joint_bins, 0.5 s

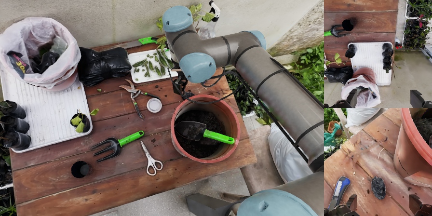R joints 92 -68 94 -100 -104 -41, 534 -225 124, -26 -26 -93, -71 71 0, 88. L joints 72 -127 111 -103 -83 -16, 373 359 433, 49 -2 -87, 1 100 -2, 88. Camera 282 46 885, 23 -19 -95, -26 -96 13

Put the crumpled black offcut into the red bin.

128 127 129 127 128 128 255 128 128 128 128 128 128 255
